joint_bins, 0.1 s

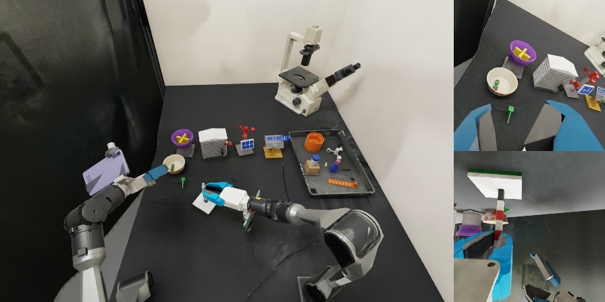R joints 34 92 -35 -48 -35 -13, 329 90 116, 47 80 -38, -86 52 2, 11. L joints 23 56 -61 -38 54 145, 331 258 268, 87 -16 -47, 9 -88 46, 105. Camera -112 -6 858, 66 1 -75, 1 -100 -1

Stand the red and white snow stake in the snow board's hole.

128 128 128 128 128 129 0 128 128 128 128 128 128 179
